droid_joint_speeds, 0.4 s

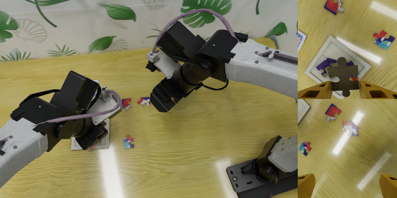R joints 35 85 62 -49 -9 6, 248 -105 129, 15 31 -94, 52 -84 -19, 72. L joints -43 83 55 -45 2 23, 222 101 102, 20 -22 -96, -90 -42 -9, 29. Camera -14 23 753, 38 -11 -92, -28 -96 0

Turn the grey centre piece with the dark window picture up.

[-0.26, -0.45, -0.70, 1.10, -0.80, -0.58, 0.23, 0.39, -0.45, -0.63, 1.00, 0.89, 0.33, 0.73]
